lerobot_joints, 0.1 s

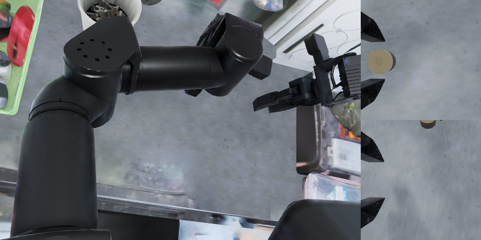R joints -77 -51 80 -78 -140 73 -41, 428 -206 73, -6 30 -95, 20 -93 -30, 59. L joints -72 11 -87 -83 -12 64 -78, 476 -5 34, 0 0 -100, -99 14 0, 64. Camera 109 226 780, 30 -26 -92, 11 -95 30
{"right_j1.pos": -76.8, "right_j2.pos": -50.9, "right_j3.pos": 80.1, "right_j4.pos": -77.9, "right_j5.pos": -139.8, "right_j6.pos": 73.1, "right_j7.pos": -40.6, "right_grip.pos": 57, "left_j1.pos": -72.1, "left_j2.pos": 10.9, "left_j3.pos": -87.3, "left_j4.pos": -82.9, "left_j5.pos": -12.2, "left_j6.pos": 64.0, "left_j7.pos": -77.9, "left_grip.pos": 62}

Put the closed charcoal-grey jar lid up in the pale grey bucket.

{"right_j1.pos": -76.8, "right_j2.pos": -50.9, "right_j3.pos": 80.1, "right_j4.pos": -77.9, "right_j5.pos": -139.8, "right_j6.pos": 73.1, "right_j7.pos": -40.6, "right_grip.pos": 58, "left_j1.pos": -71.7, "left_j2.pos": 10.8, "left_j3.pos": -87.2, "left_j4.pos": -82.6, "left_j5.pos": -12.1, "left_j6.pos": 63.9, "left_j7.pos": -77.7, "left_grip.pos": 62}
